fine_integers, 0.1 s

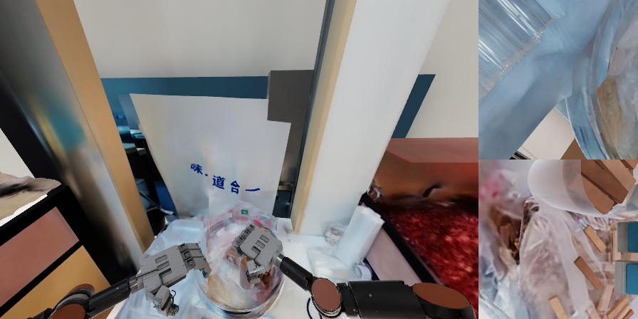R 487 -38 191, 10 -14 -99, -97 -22 -7, 51, tips -99 -57 141, -113 -132 143, -79 -137 136, -51 -151 132. L 400 198 188, 3 8 -100, 93 -38 0, 100, tips -103 48 144, -133 168 143, -102 181 142, -73 195 139. Base. Camera 116 -1 834, 90 1 -44, 0 -100 -1
48743,-3823,19083,24075,-19300,2510,5125,-9892,-5675,14121,-11313,-13153,14294,-7936,-13726,13648,-5136,-15075,13224,39965,19836,18805,-25628,-17221,-1113,10044,-10275,4782,14395,-13292,16825,14270,-10179,18054,14182,-7253,19537,13934,0,0,0

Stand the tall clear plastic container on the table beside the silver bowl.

48754,-3938,20262,24078,-19298,2527,5046,-9847,-5698,14106,-11300,-13134,14290,-7971,-13781,13668,-5169,-15132,13247,39971,19846,18795,-25623,-17235,-1116,9990,-10274,4767,14401,-13278,16804,14274,-10196,18082,14178,-7263,19555,13933,-3,-5,-1
